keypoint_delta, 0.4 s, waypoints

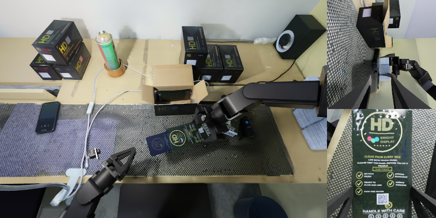R 152 536 201, -48 86 -17, -32 1 95, 89. L -98 512 112, 65 8 75, 10 -99 3, 32. Base. Camera 624, 2 88 48, 100 -2 0

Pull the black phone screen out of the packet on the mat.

R500492498497500509503500491 L500499501500496499499505499 B500500500
